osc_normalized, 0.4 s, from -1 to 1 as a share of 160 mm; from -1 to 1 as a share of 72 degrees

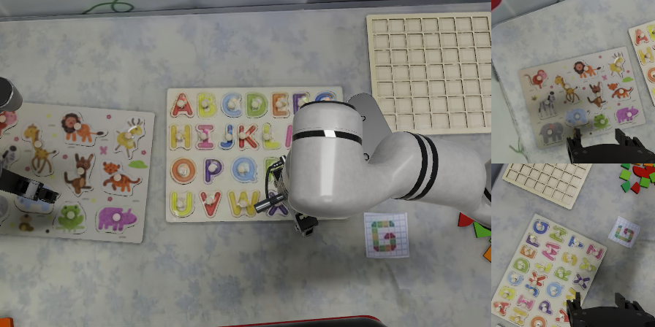R 248 -61 128, 0 0 -100, -94 -35 0, 63. L 300 312 127, 0 0 -100, -38 -93 0, 63. Camera 158 11 867, 20 -2 -98, -8 -100 0

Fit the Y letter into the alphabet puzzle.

done
